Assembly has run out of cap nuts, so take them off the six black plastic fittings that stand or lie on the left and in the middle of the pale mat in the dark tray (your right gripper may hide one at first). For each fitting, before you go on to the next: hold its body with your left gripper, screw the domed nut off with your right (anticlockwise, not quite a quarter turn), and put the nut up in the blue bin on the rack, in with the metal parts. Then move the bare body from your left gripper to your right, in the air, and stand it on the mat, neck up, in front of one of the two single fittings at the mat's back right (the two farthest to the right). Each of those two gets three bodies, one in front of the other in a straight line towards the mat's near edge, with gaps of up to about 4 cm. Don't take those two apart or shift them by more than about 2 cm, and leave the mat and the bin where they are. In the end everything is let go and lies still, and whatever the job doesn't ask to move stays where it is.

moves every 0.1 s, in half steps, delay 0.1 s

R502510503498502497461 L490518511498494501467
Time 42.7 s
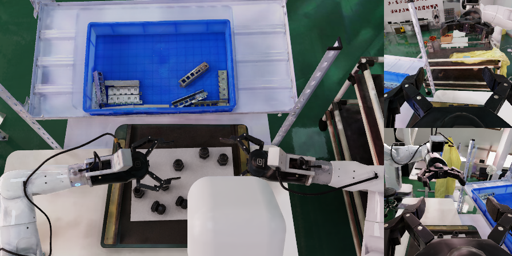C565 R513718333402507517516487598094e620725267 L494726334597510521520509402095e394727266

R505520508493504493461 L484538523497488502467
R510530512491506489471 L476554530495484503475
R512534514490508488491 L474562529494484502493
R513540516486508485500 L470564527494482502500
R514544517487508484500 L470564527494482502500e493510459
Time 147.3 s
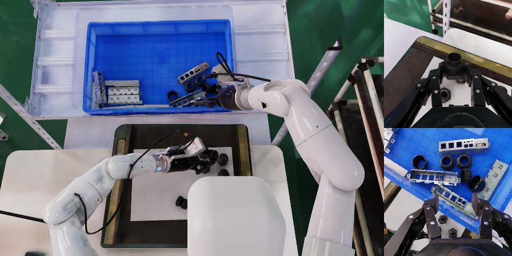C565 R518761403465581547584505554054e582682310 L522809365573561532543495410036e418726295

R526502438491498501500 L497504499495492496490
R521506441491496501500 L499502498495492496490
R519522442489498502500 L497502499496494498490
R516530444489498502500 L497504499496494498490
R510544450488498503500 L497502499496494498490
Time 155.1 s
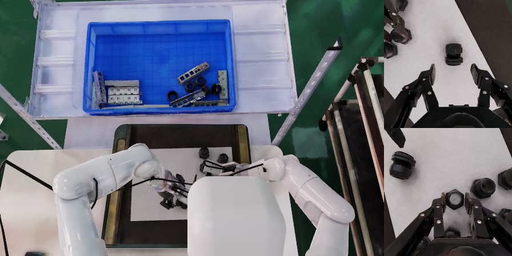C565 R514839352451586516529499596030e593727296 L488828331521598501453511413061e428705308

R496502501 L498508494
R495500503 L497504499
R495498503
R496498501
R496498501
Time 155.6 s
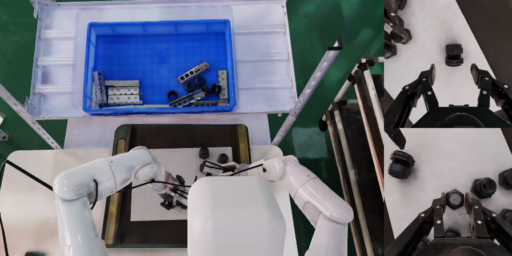C565 R514839352451586516529499596030e592727296 L488830331521598502453512413061e428707308

hold
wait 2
R498508501 L502530499
R497514499 L504560499
R496512498 L506568494500498500500
R497506499 L507562493
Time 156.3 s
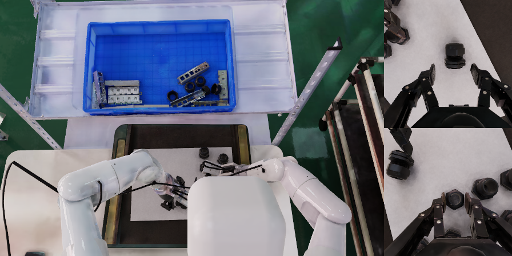C565 R514841352451586516529499596030e591728295 L488837332521598503453513413061e429711307

L506542494
L504526495
L503512498
L502508499
R498500501499500503526 Le497512495
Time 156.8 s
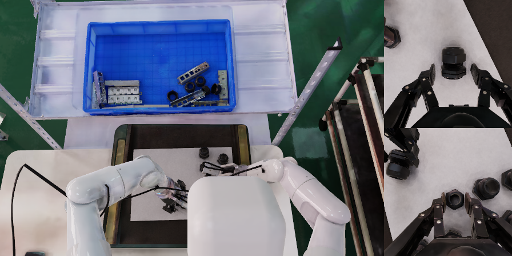C565 R514841352451586516529499596030e591728295 L489845331521598503454512412061e432717306

R498500501499500503526 Le497512495
R499480496498500501522 L499500496500498500460
R501458497500500500506 L496500498500498500460
R505440504500502500500 L499500498500500500460
R509434506496504501500 L500500500500500500460
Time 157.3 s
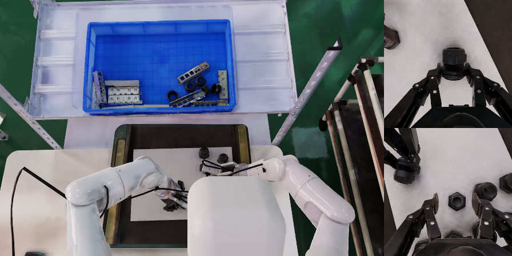C565 R512836351450585516530500595055e593726296 L489845331521598503454513412041e431718306

R509440506489510505500 L502484499499498498460
R508448505483518507500 L500468500498498497460
R507458503477522508500 L499450503498498494490
R504460507476522511500 L499442506497496492490
R503462505474524512500 L499440510496494491490
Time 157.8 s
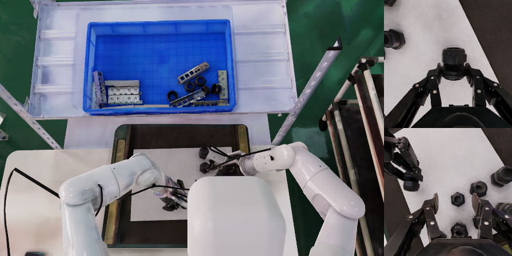C565 R514823352448585511543515589055e596718299 L490839330524597502455512411041e428715305

R501462504474526512500 L503440515497492488490
R499462506474526512500 L507448522498488482490e456496481
R501462504475524514500 L509454528497486478490e455506475
R501460504475524514500 L508468526495484474490
R501460504474524512500 L508474531495482474490
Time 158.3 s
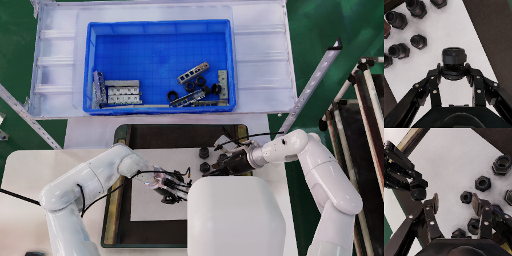C565 R516814353441581504560540570055e593715301 L492826335539592501464516408041e419713302

R497462507479522511500 L510480534495480474490
R496466505481520510500 L515482533497480473490
R499480503458546509500 L513486530497482473490
R497488502437574506500 L513488530495482474490
R496494501430580503500 L513488530494482476490
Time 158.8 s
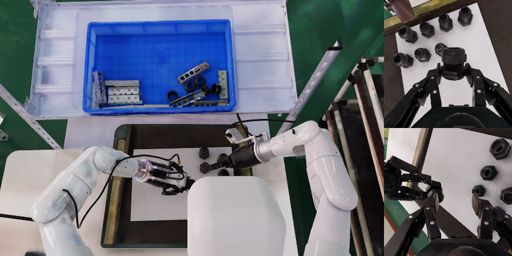C565 R517808353436577500574561528055e590713304 L496820343560580507483521404041e414719296

R498496504432580502500 L516486528495482474490
R497496502433580503500 L520484527495482474490
R495494503433580503500 L521484525494484473490
R501482504463544502500 L528476520495484474490
R498468504495508503500 L531472515495484474490
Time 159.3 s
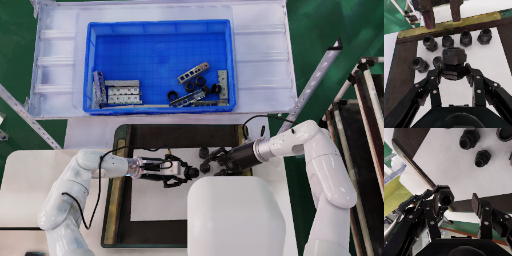C565 R516808352435576499560550437055e590712304 L500815352575565515502520402041e415727293

R498458504 L534466509497488478490
R502458506 L534466501495488482490
R501462504 L532464498497492485490
R501468502 L523472499498494489490
R502480503 L512484500498496494490
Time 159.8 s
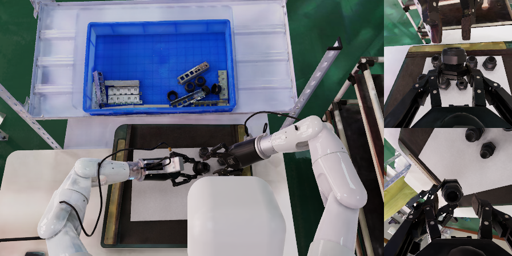C565 R516799352435576500558550435055e593707304 L509807353583552521515516402041e414732288

R502490503 L504494499
hold
hold
L499496503
L499498503
hold
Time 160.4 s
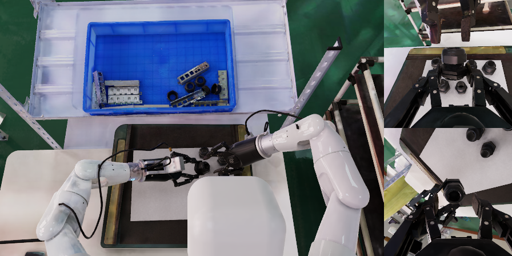C565 R516798352435576500558550435055e594706304 L510806353584550522516515402041e413732287

hold
hold
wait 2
R489510498
R482516498501500497500
R481518496
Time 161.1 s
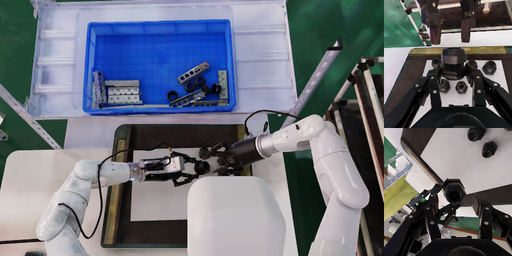C565 R515798352434576500558550436055e594707304 L510806353584550522516515403041e413732287

R484512498
R490512499
R493510500
R496508498
R499504498
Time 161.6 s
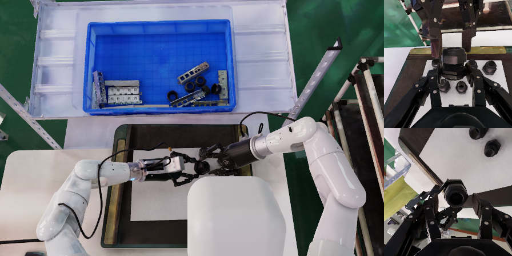C565 R512801352435576500558550436055e593708304 L510806353584550522516515403041e413732287

hold
R501504502501500497460
R501504502501500497460
R498500501500500500460
R500500500500500500462
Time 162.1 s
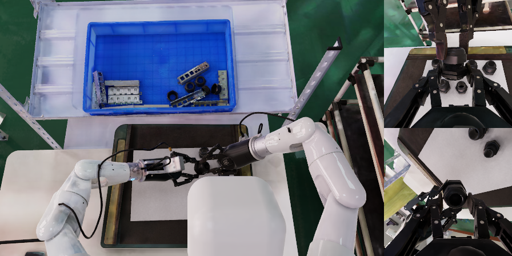C565 R512801352436577500559549436040e593708304 L510806353584550522516515403041e413732287

R500500500500500500462
R500500500500500500462
R500500500529466497490
R500500500558430498490
R500500500565422498490
R499502498565422498490
